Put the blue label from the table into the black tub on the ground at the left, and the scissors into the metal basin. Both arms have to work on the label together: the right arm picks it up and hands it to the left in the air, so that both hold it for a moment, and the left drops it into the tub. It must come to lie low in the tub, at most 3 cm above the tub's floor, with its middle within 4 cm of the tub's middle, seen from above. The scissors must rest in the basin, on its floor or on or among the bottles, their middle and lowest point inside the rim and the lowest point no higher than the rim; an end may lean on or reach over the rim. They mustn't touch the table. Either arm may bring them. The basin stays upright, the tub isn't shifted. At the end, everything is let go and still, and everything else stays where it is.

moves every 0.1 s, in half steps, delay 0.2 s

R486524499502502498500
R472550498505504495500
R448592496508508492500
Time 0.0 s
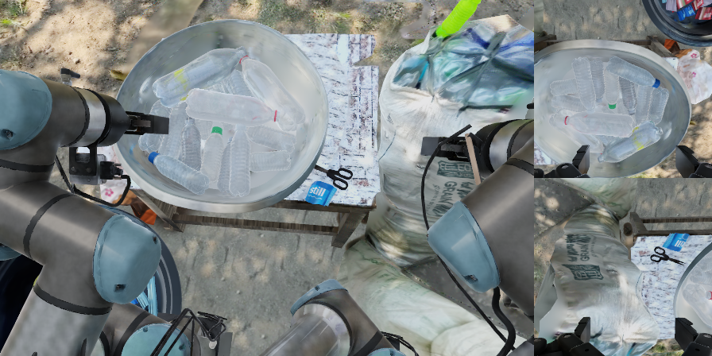C569 R574644313506589546401500513087 L439645330504589546401500510088

R427628496511512488500
R411656494513516487500
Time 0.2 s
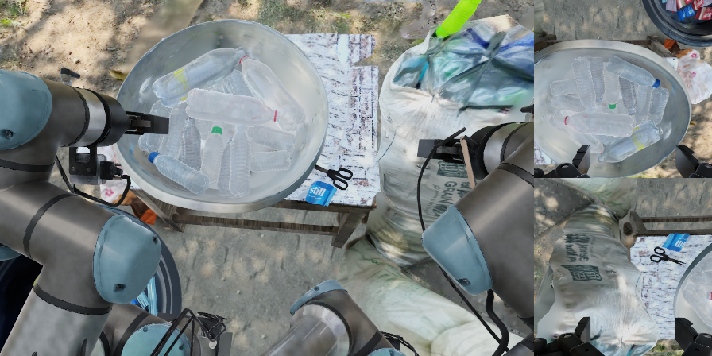C569 R572647313507588547401501514087 L439645330504589546401500510088

R401674494516516485500
R395682492518518486500
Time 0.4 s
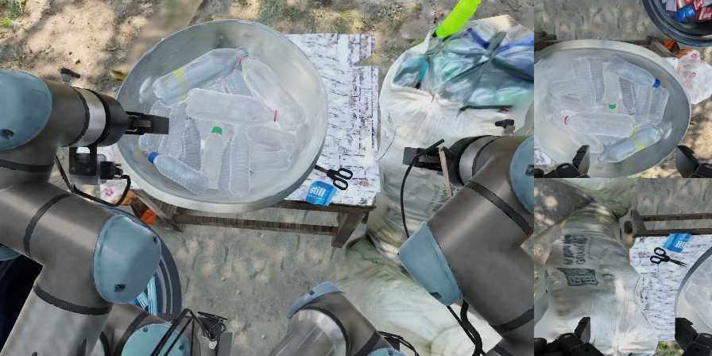C569 R567655312511587548401503517087 L439645330504589546401500510088

R393686492518518486500
R391688492520518486500
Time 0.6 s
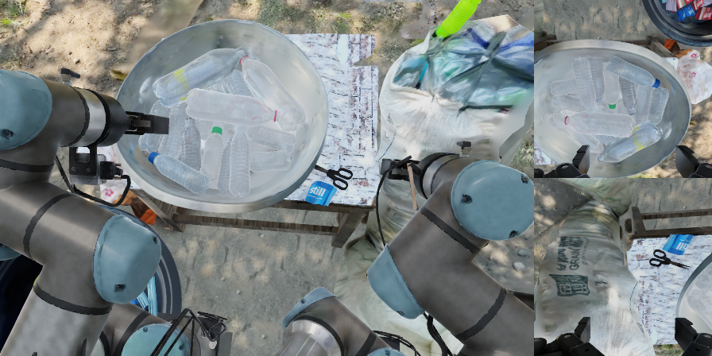C569 R561666312515585550402506521087 L439645330504589546401500510088

R389688491520516486500
R387688493521516488500
